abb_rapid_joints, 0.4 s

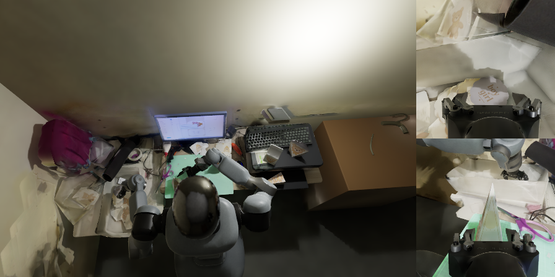R joints -39 70 -24 89 2 -15 -67, 308 148 77, -27 78 -56, 94 33 0, 61. L joints 83 -72 -47 -98 -67 18 -75, 309 581 -35, 11 65 -76, 97 -22 -5, 87. Camera -128 -37 1439, 47 -1 -88, -7 -100 -2
T_ROB_R: MoveAbsJ [-39.0,69.7,-24.5,89.0,1.9,-15.4,-66.7], vmax, fine, tool0;
T_ROB_R: g_MoveTo 60.6;
T_ROB_L: MoveAbsJ [83.4,-71.9,-46.9,-97.8,-67.1,17.6,-74.5], vmax, fine, tool0;
T_ROB_L: g_MoveTo 86.8;

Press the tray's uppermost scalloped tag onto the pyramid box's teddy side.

T_ROB_R: MoveAbsJ [-39.1,71.5,-25.5,88.6,1.1,-16.5,-65.6], vmax, fine, tool0;
T_ROB_R: g_MoveTo 60.4;
T_ROB_L: MoveAbsJ [83.1,-71.8,-47.0,-95.4,-66.7,17.1,-72.8], vmax, fine, tool0;
T_ROB_L: g_MoveTo 87.4;
